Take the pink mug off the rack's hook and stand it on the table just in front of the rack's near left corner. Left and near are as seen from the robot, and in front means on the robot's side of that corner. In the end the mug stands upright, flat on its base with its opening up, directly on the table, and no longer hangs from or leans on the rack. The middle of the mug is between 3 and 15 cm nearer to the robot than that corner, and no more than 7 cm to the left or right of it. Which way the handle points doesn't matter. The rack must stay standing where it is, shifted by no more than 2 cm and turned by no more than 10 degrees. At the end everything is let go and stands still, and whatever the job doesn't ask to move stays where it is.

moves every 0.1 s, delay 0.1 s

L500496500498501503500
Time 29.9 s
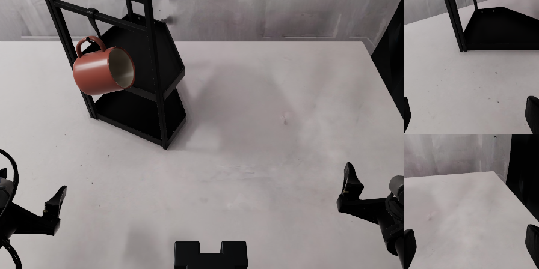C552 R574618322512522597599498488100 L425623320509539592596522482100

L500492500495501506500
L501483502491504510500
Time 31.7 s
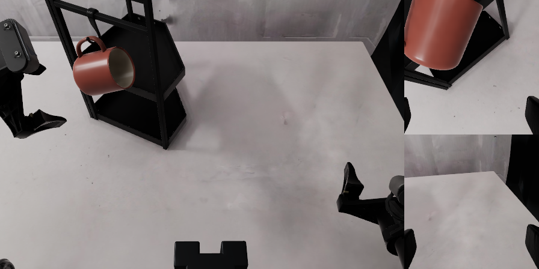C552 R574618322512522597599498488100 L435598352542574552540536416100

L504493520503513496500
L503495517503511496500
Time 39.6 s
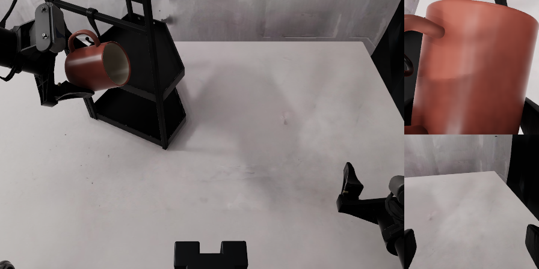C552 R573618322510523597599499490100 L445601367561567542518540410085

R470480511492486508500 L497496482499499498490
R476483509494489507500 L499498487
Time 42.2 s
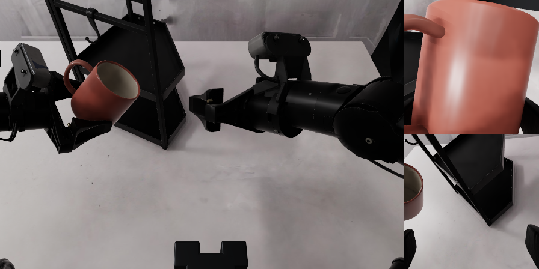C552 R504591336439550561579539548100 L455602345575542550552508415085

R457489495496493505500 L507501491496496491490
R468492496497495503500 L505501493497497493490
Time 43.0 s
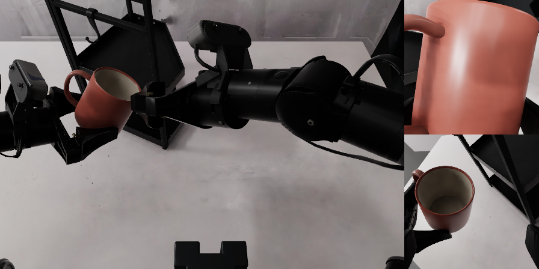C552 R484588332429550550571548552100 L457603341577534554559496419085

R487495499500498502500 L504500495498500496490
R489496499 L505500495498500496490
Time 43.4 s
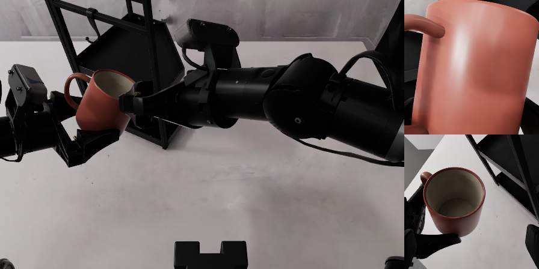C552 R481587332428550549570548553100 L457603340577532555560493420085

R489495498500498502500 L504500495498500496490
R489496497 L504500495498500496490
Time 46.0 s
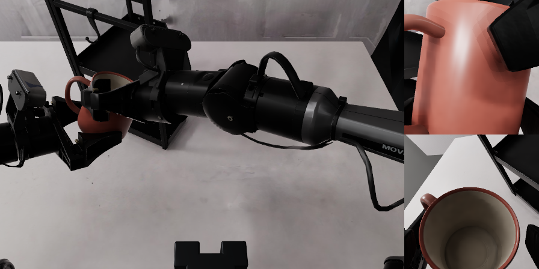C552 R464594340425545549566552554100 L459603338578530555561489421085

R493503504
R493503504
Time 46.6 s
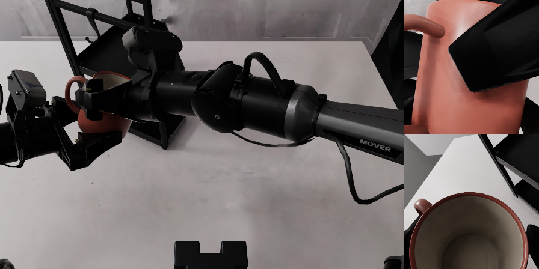C552 R462595342425545549566552554100 L459603338578530555561489421085

R502497498500500500460
R502498497500500500470
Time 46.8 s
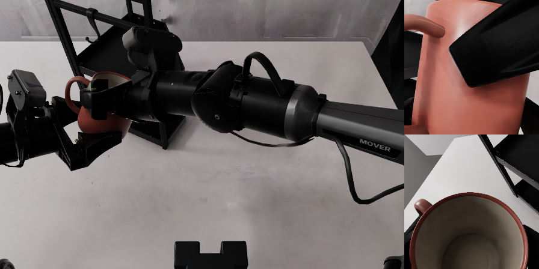C552 R462595342425545549566552554083 L459603338578530555561489421085

R502498498500500500475
R502498498500500500475
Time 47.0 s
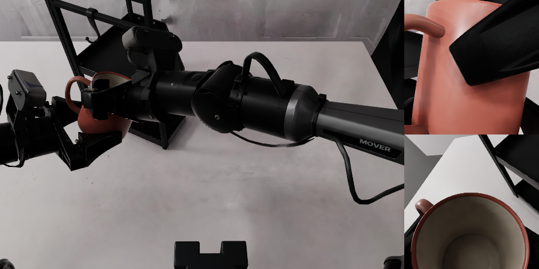C552 R462595342425545549566552554081 L459603338578530555561489421085

R502498498500500500475
R502499498
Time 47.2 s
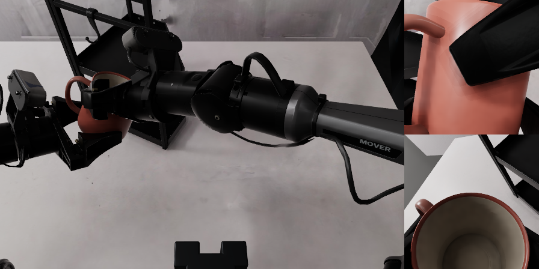C552 R462595342425545549566552554081 L459603338578530555561489421085

R502498498
R502499498
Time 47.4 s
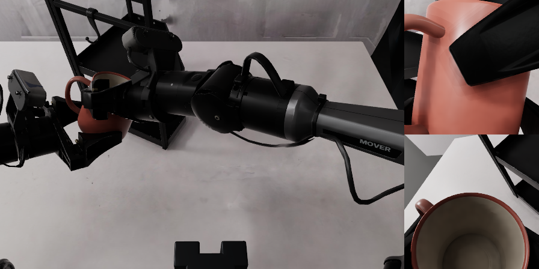C552 R462595342425545549566552554081 L459603338578530555561489421085

R502499498
R502499498
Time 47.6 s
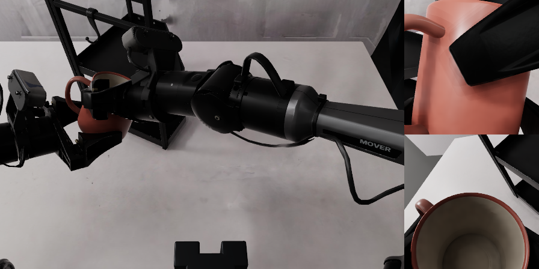C552 R462595342425545549566552554081 L459603338578530555560489421085

R502499498
R501499499
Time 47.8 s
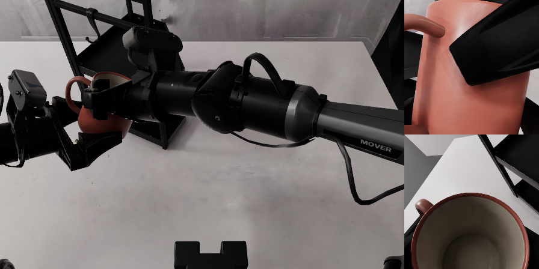C552 R462595342425545549566553553081 L459603338578530555560489421085

hold
hold
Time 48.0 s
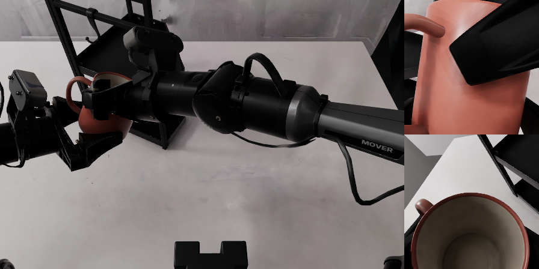C552 R462595342425545549566553553081 L459603338578530555560489421085

hold
L499500500500500500516
L499500500500500500516
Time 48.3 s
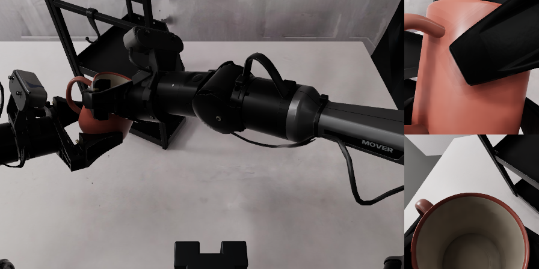C552 R462595341425545549566553553081 L459603338578530555560489421087

L499500500500500500512
R500502501
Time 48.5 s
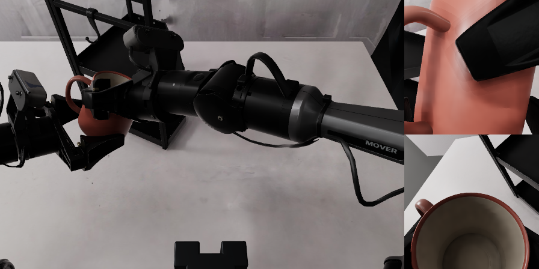C552 R462594341425544549566552554081 L459603338578530555560489421099

R500503501
R499503501
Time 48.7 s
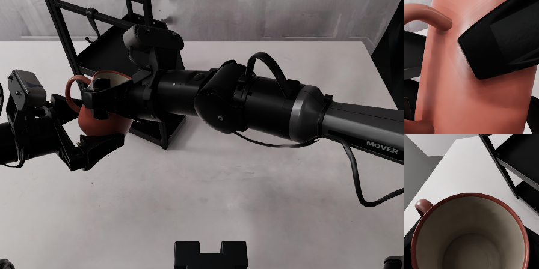C552 R462594341425544549566552555081 L459603338578530555560488421099

R500502502499500498490 L497506495500498501500
R500501503500500497490 L493512490499496502500
R495502505501499495490 L490522480498493503500
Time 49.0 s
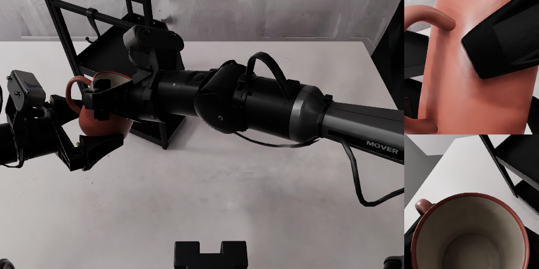C552 R463595341425546548567551554081 L458604338577530557562487422099

R490502508502499494490 L489528473498492505500
R489502509503498493490 L490528472498492506500
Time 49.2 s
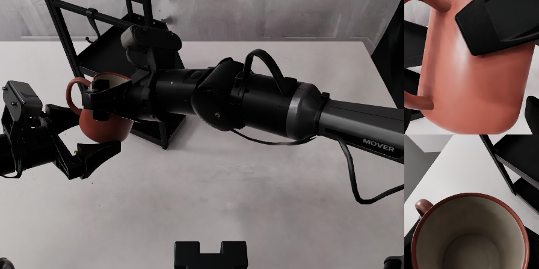C552 R462595342426548548568550554081 L456608334574531560566487426099

R482511512504498492490 L494526473498494506500
R475519513504497491490 L497525473498495506500
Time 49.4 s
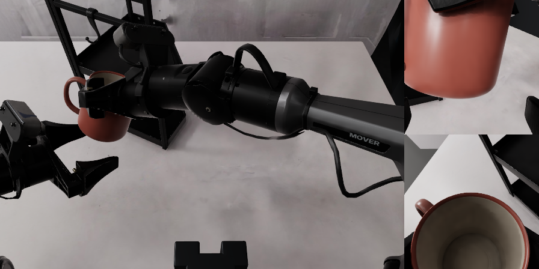C552 R459596344428550548569546556081 L455612329570534563569489428099

R474521513503497492490 L499522476497495505500
R473524513503497493490 L502518480497497504500
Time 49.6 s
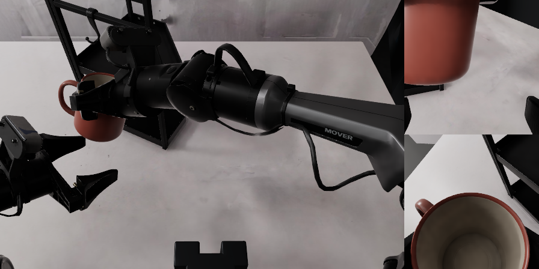C552 R456600345429552548570542558081 L454614326568536564571491430099

R472524513503497493490 L503514483497498503500
R472523513504497494490 L503512485498498503500
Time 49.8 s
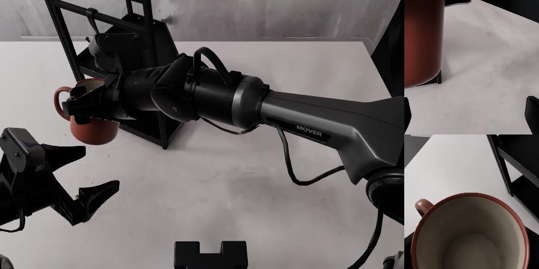C552 R450605348431555547571539559081 L455616322567537565572492431099

R472525513505496493490 L503511487498499503500
R472526514506496493490 L502510488498499502500
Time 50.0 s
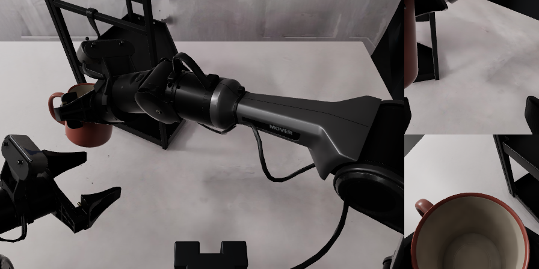C552 R447609349432557546571536560081 L456617321566538565572492431099

R473525513506496493490 L502509489498499502500
R474527514506496493490 L503508488498500502500
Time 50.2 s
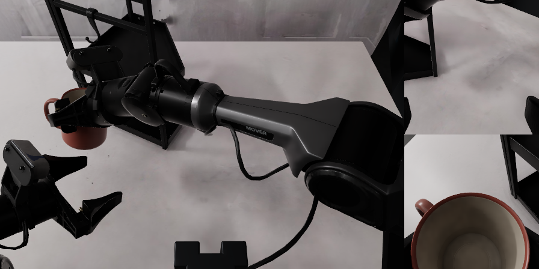C552 R441615352434559546571531563081 L456618319565539565573493432099

R474528514507495492490 L504507488
R476527513507495493490 L504506489498501502500
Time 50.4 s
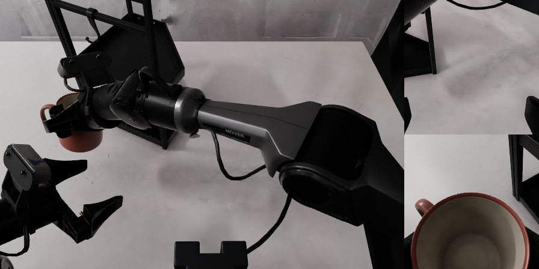C552 R438619353434560546571528565081 L457618318565540565573493432099

R477529514508495492490 L504506489498501502500
R478530514508495492490 L504506489498501502500
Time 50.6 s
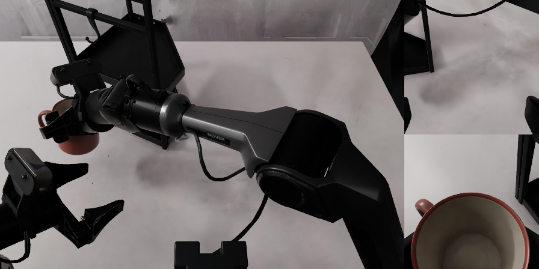C552 R433626356436561546570521568081 L458619316565541564572493431099

R480529514509495492490 L502505491498501502500
R484528513508496492490 L501506493498500502500
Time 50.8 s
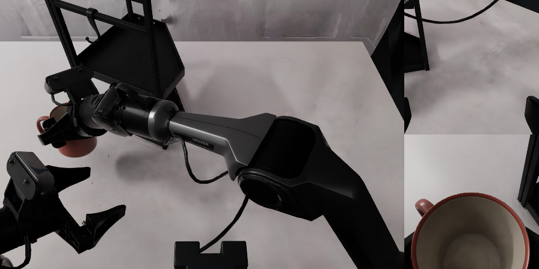C552 R431631357437562547569517570081 L458619314566541563572493431099

R487525511508497494490 L500506494498500502500
R490520509507497495490 L500506494498500502500
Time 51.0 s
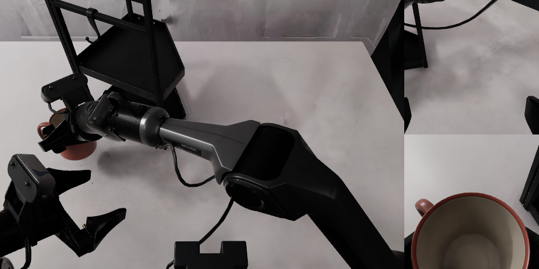C552 R428638360439564548568510573081 L459620313565543563572492431099

R492515508506498496490 L500506495
R493511507505498497490 L501505495498501502500
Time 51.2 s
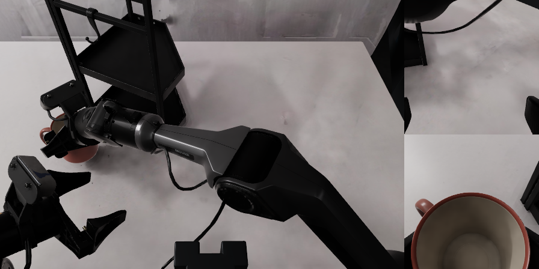C552 R427642361440564548567507574081 L458620313565544562572492431099

R495505505504498498490 L501504496
R497504504503499499490 L500505497
